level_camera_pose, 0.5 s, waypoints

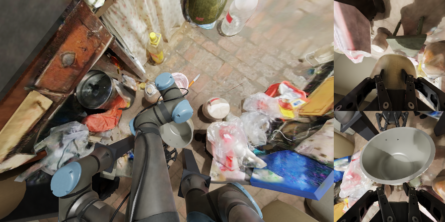R 17 616 4, 21 88 -42, -85 38 36, 56. L -40 683 -201, 50 45 74, -86 37 36, 56. Camera 1097, -12 99 5, 99 12 0
R504654251521588458415538536056 L490671200550545574414537536056

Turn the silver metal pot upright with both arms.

R503655249521588458414537535056 L489671198549545574414537535056
